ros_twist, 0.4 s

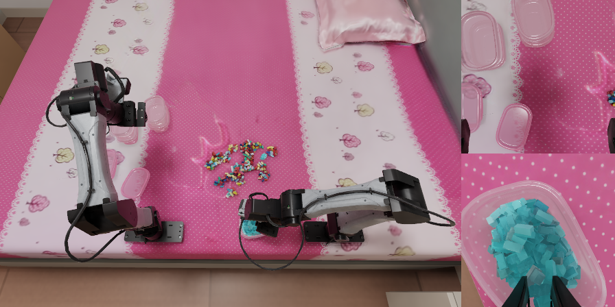R 23 -58 71, 8 23 -97, 96 -29 1, 18. L 275 349 317, 47 -2 -88, 0 -100 2, 98. Camera -183 38 966, 46 1 -89, 0 -100 -1

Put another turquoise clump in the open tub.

right_twist: {linear: {x: -0.002, y: 0.001, z: 0.001}, angular: {x: 0.00, y: 0.00, z: 0.00}}
right_gripper: {position: 0.000}
left_twist: {linear: {x: 0.000, y: 0.000, z: 0.000}, angular: {x: 0.00, y: 0.00, z: 0.00}}
left_gripper: {position: 0.098}
